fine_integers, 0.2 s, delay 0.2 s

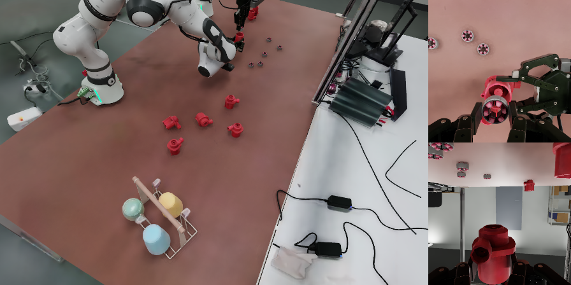R 460 70 178, 11 99 2, -99 11 -2, 45. L 455 79 245, 2 0 -100, -10 -99 0, 36. Camera 853 -1126 859, -22 56 -80, 89 44 6
46026,6998,17802,-11305,12270,11200,4526,45483,7866,24475,-31340,1629,-330,3555

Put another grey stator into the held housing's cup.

46042,6979,17783,-11309,12263,11204,583,45827,7669,22744,-31376,1564,-718,0
